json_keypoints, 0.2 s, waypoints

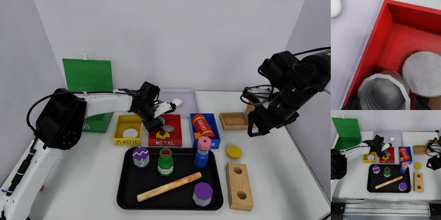R 252 -270 241, 23 12 -96, -45 89 0, 67. L 481 45 37, 42 -33 -84, -88 -39 -29, 65. Camera -169 5 677, 75 0 -66, 1 -100 1
{"right": {"points": [224.3, -284.9, 356.8, 272.0, -309.0, 240.9, 232.6, -231.6, 241.1]}, "left": {"points": [430.4, 84.8, 138.5, 443.3, 28.6, 24.9, 518.3, 61.6, 49.3]}}

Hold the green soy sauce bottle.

{"right": {"points": [224.4, -284.2, 356.3, 272.1, -309.0, 240.6, 233.2, -231.3, 240.5]}, "left": {"points": [408.5, 104.6, 177.7, 423.8, 48.5, 64.6, 497.3, 81.3, 89.7]}}
